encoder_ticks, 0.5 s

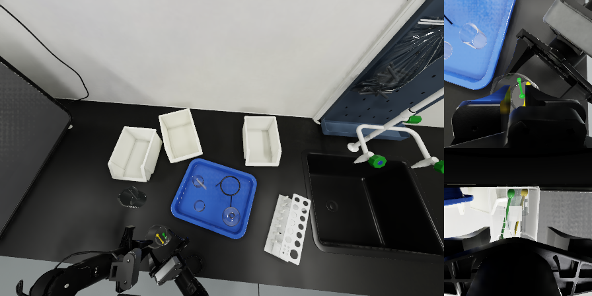R joints 79 136 -70 36 -62 -14, 223 216 69, 69 73 -2, -73 69 1, 85. L joints 3 65 -45 -29 64 103, 216 223 161, 24 -48 -84, -96 -3 -26, 15. Camera 280 -5 776, 45 2 -89, 7 -100 1
2947,3595,1248,2462,1340,1888,85,2082,2786,1536,1720,2772,3223,15

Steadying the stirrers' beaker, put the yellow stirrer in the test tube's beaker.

2928,3621,1201,2455,1372,1878,86,2082,2786,1536,1720,2772,3223,15
